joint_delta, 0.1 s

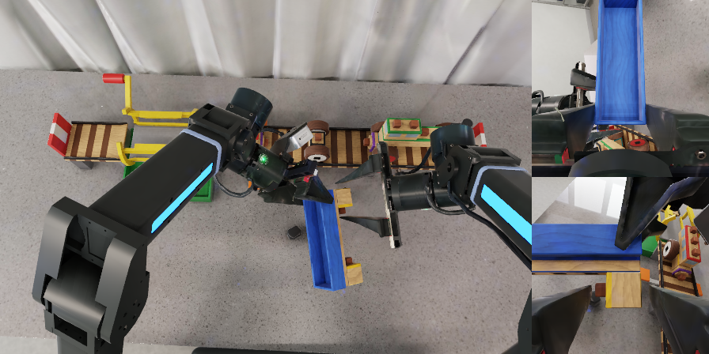R joints -5 112 64 -44 -59 70, 333 -127 200, 5 85 -52, 96 10 25, 57. L joints -27 129 95 -49 58 -10, 327 -79 215, -33 -79 -51, 16 49 -86, 52. Camera 150 3 845, 33 1 -94, -1 -100 -1

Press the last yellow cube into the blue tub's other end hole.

R494501505485502490501 L510475453538491440460
